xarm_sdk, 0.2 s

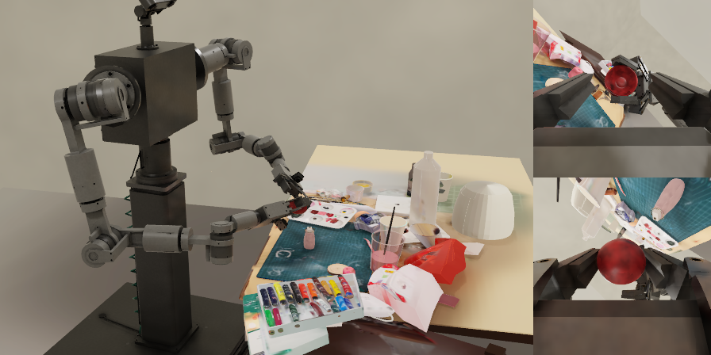R 435 -15 182, 33 93 -15, -78 17 -60, 56. L 421 16 194, 49 -87 -3, -61 -37 70, 73. Camera 930 -1682 911, -32 88 -34, 94 34 0
right.set_servo_cartesian([435.0, -14.7, 182.3, -104.4, 51.4, -30.7])
right.set_gripper_position(644)
left.set_servo_cartesian([420.6, 15.8, 193.8, 92.2, -45.6, 27.6])
left.set_gripper_position(841)

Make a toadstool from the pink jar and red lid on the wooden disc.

right.set_servo_cartesian([443.3, -36.4, 173.6, -108.8, 38.6, -28.0])
right.set_gripper_position(580)
left.set_servo_cartesian([408.9, 44.4, 189.5, 94.3, -48.0, 26.2])
left.set_gripper_position(850)
